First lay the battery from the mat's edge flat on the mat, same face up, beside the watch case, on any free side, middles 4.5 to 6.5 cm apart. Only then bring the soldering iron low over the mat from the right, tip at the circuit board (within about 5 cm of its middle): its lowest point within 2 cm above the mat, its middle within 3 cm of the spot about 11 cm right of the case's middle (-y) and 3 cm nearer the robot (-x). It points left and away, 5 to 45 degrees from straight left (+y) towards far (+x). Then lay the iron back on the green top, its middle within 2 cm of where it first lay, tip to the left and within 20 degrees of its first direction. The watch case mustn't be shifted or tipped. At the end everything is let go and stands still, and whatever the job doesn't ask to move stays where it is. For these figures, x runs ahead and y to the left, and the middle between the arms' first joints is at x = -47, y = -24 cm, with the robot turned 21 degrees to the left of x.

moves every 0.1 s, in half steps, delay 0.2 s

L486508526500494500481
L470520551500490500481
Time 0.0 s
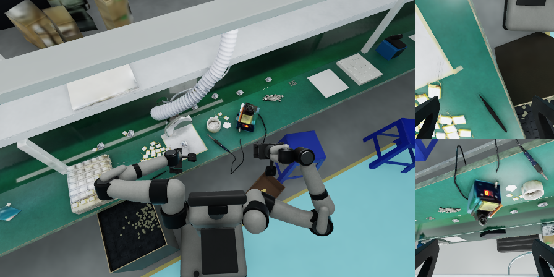C562 R567738364497582558400499495089e612736281 L457795364499600501509501400089e407707307

L453532585499484498471
L454544591494480496482
L451546599497478497482
L459548593497482497492
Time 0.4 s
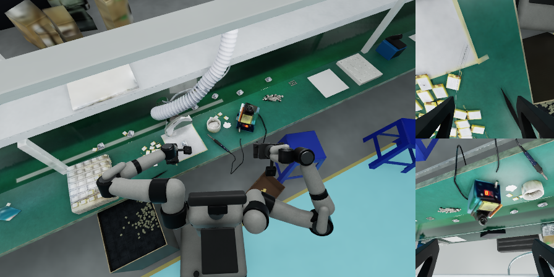C562 R567738364497582558400499495089e612736281 L450797374498600503515503401060e407710310

L469548576497488497495
L474544563499492498500
L488538541
L494534525
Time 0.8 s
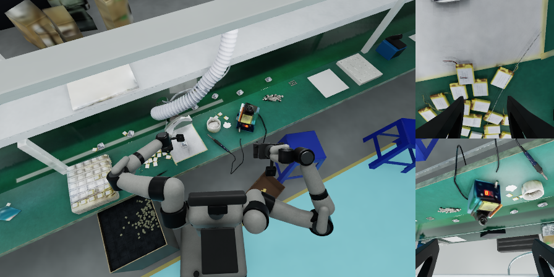C562 R567738364497582558400499495089e612736281 L438805395499600501530502405041e411720320

L502522510
L503510501
L503504501
L503504501
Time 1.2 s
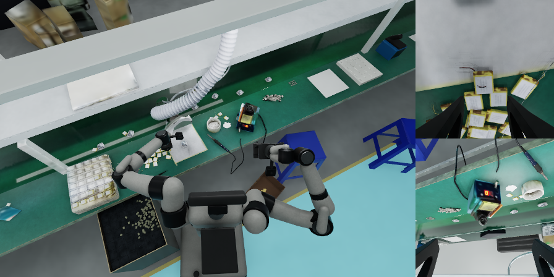C562 R567738364497582558400499495089e612736281 L437810400499600501531502405041e414724323

hold
hold
hold
hold
hold
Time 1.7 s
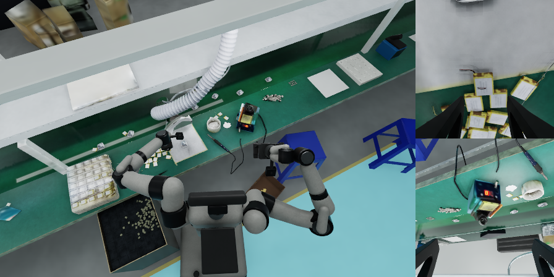C562 R567738364497582558400499495089e612736281 L437810400499600501531501405041e414724323

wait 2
L499516503500492500500
L497532503500484500500
L500538500497488499500
L502534499
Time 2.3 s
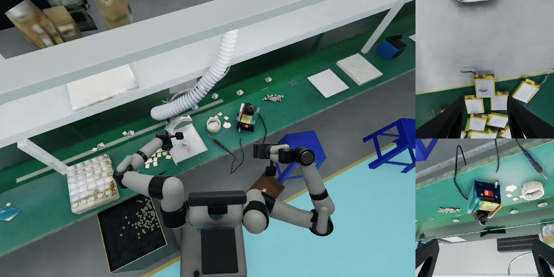C562 R567738364497582558400499495089e612736281 L437812400500600501534501406041e414726324

L503522503
L502516504
L500508504503500501468
L498502505503500501468
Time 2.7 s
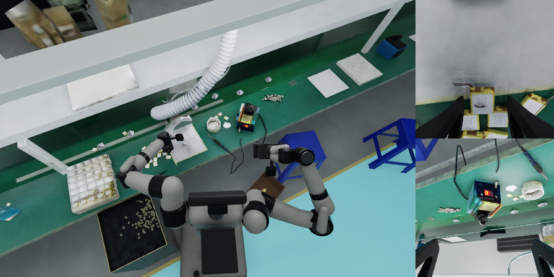C562 R567738364497582558400499495089e612736281 L437818400500600499538499407041e416730325

L498498505503500501482
L499500503503500501493
L499500503503500501491
L499500503503500501491
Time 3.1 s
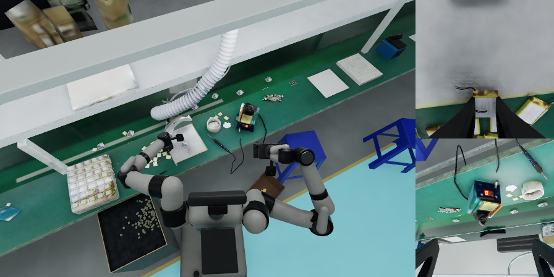C562 R567738364497582558400499495089e612736281 L437819400500600499537499407019e416730325

L498500501503500501491
L500484500
L504470498
L525462502
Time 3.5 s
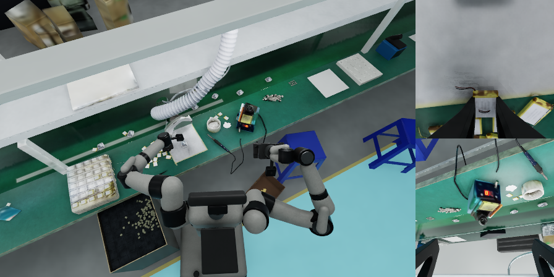C562 R567738364497582558400499495089e612736281 L437819400500600500537500407019e416730325

L544460509
L562482507
L569502506
L544516500
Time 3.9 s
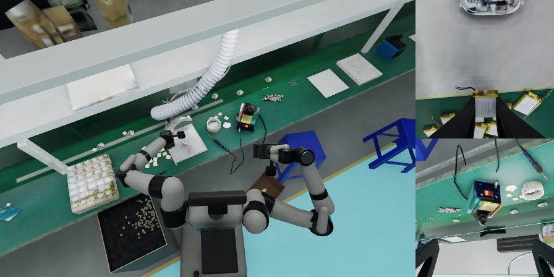C562 R567738364497582558400499495089e612736281 L441812402498600502538503408019e417728326

L519522498
L501516497
L498510495
hold
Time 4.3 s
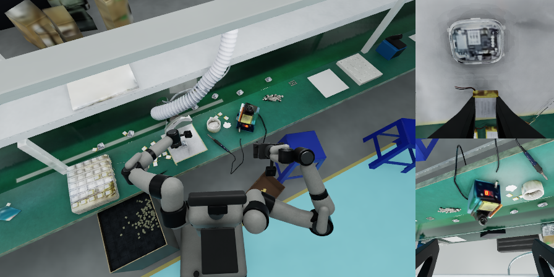C562 R567738364497582558400499495089e612736281 L449814403500600502537501407019e420730329

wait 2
L503508497
L505518496
L504522494
L500520496
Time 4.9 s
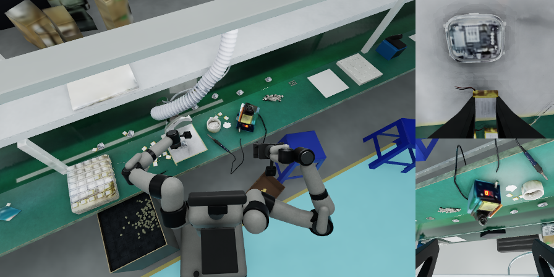C562 R567738364497582558400499495089e612736281 L449815403500600501537501407019e420731329

L497512499498500501523
L500506500498500501523
L502502499500500500516
hold
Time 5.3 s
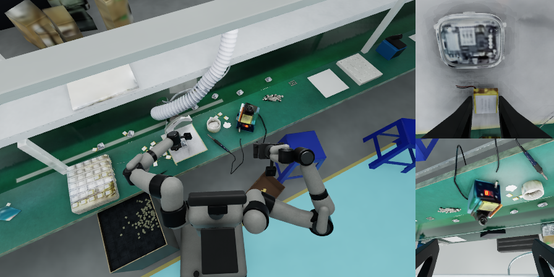C562 R567738364497582558400499495089e612736281 L449818402500600501538501407025e421733329

hold
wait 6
L502476499
L504452500
L530436508500518500500
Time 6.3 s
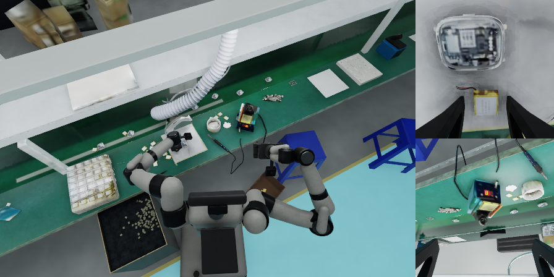C562 R567738364497582558400499495089e612736281 L450818402500600501538501407040e421732329

L555430519500536500500
L585454523500548500500
L602476530502550499500
L612492528499552498500
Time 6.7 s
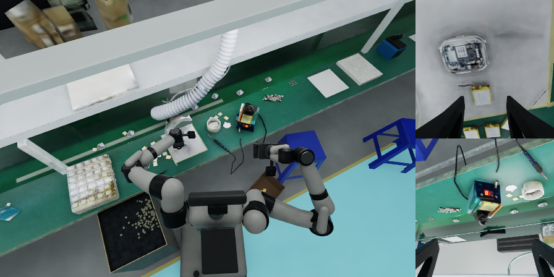C562 R567738364497582558400499495089e612736281 L457808403499600500522501403040e422727331

L604498525498550501500
L604496525498550501500
L607492528500552500500
L607490528500552500500
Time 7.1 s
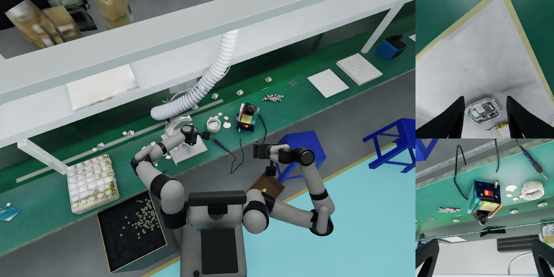C562 R567738364497582558400499495089e612736281 L475808408500600501490501400040e429727337

L607494523500552500500
L603494523500548500500
L597494524500546500500
L574496521500530500500
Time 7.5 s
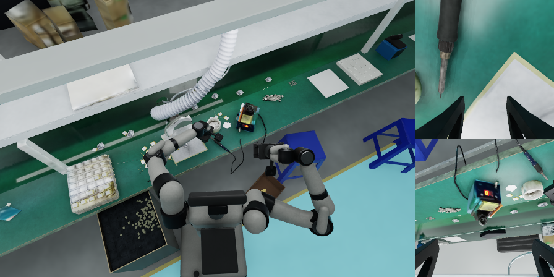C562 R567738364497582558400499495089e612736281 L499808413501600500451500413040e443729345

L552504513500516500500
L523502507499506503500
L505500502
hold
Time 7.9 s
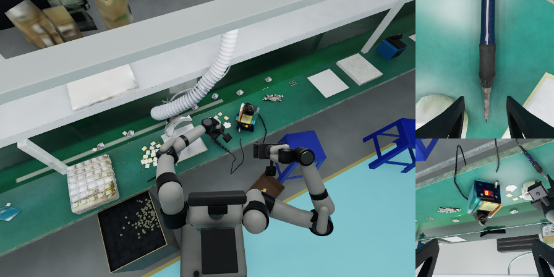C562 R567738364497582558400499495089e612736281 L511808417501600501435501424040e455730349

L496498502
L496498502
L496498502
L496498502
hold
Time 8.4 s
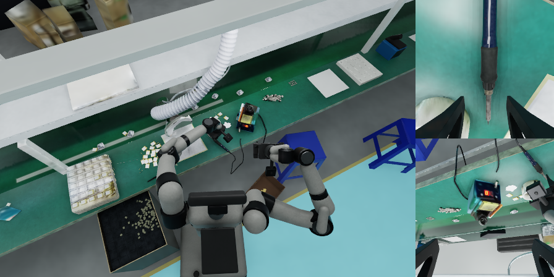C562 R567738364497582558400499495089e612736281 L512808417500600501434500425040e456730349

hold
L507510492
L515524480
L520536476
L521542475
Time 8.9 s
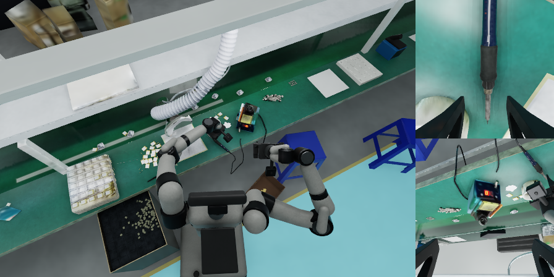C562 R567738364497582558400499495089e612736281 L512808417499600500435500424040e456730349

L516538486
L510534493
L503528497
L503522497
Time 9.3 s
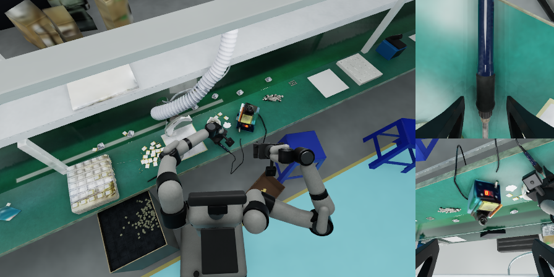C562 R567738364497582558400499495089e612736281 L515815413499600500435500424040e457734348

L504512498501502497466
L504506498501502497466
L503504501502502499480
L502504499502502499487
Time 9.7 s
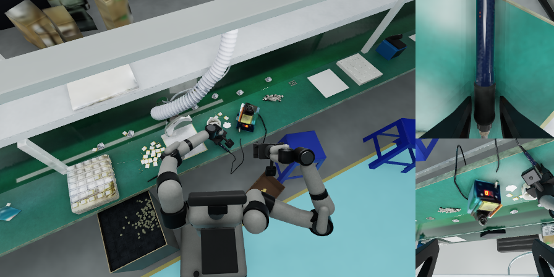C562 R567738364497582558400499495089e612736281 L515818413500600500435500424023e458735348

L502504499502500499487
L502504499502500499487
L502492499
L501482497
L490474492
L469472485
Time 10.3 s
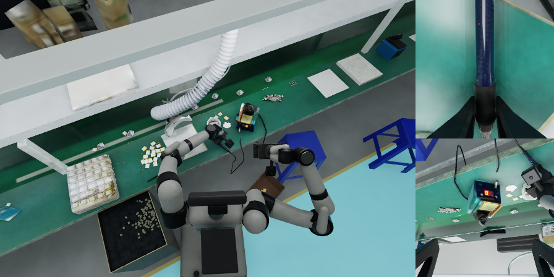C562 R567738364497582558400499495089e612736281 L515818412500600501434500425020e457735348

L460480485
L460492485
L478498490
L491498495
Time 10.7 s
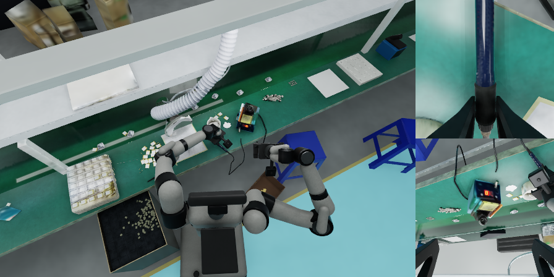C562 R567738364497582558400499495089e612736281 L512814411501600502434502425020e452733347

L499496498
L501496497
L501496497
L501496497
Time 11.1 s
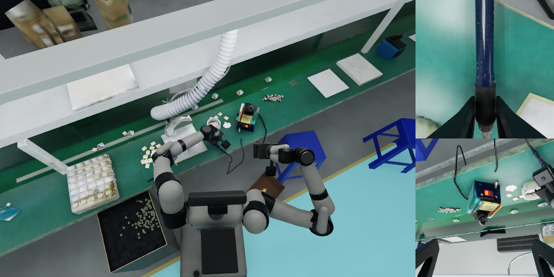C562 R567738364497582558400499495089e612736281 L509814409500600501434501425020e449733346

hold
hold
hold
hold
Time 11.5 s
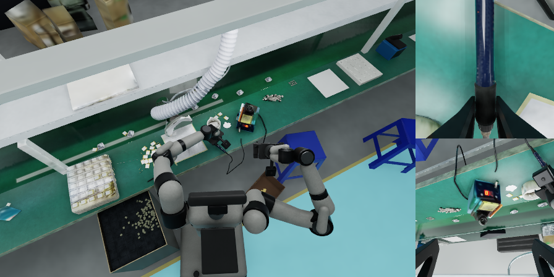C562 R567738364497582558400499495089e612736281 L510814409500600501434501425020e449732346

L479500488
L457500478
L429502469498496501490
L414502467
L417504468
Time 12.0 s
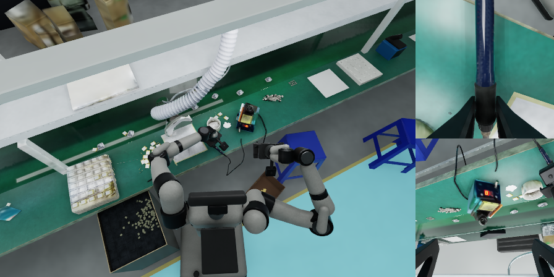C562 R567738364497582558400499495089e612736281 L505814405500600500434500425020e444731344

L426508472
L442510478
L455512479502498499490
L471510485
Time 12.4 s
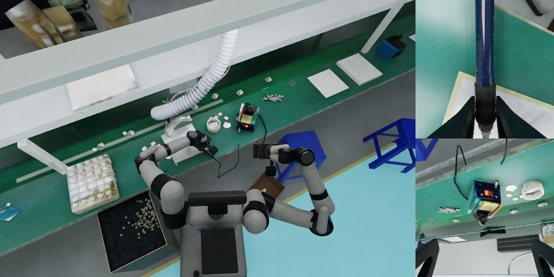C562 R567738364497582558400499495089e612736281 L490815399500600500436500424020e432728339

L480510489
L489504496
L499502498
L504502498
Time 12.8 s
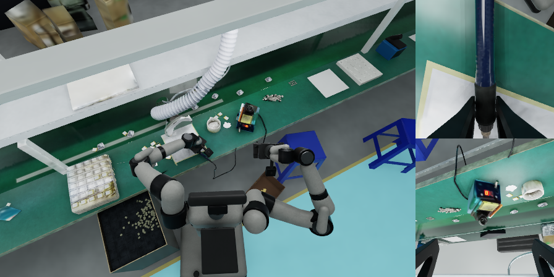C562 R567738364497582558400499495089e612736281 L483816396499600501436500423020e428726336

L505502498
L504502500
L504502500
hold
